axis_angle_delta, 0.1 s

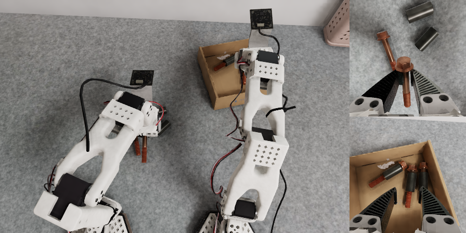R 344 -183 79, 58 -9 -81, -2 -100 9, 29. L 177 34 65, 9 -4 -100, -1 -100 4, 10. Camera -2 -6 557, 40 -2 -92, 1 -100 2

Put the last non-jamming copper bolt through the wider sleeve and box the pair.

right position: -1.0 1.9 0.5; rotation: -0.35 0.36 0.86 7.1; gripper: 3.0
left position: -0.1 1.6 2.2; rotation: -0.28 -0.95 0.15 6.6; gripper: 0.0
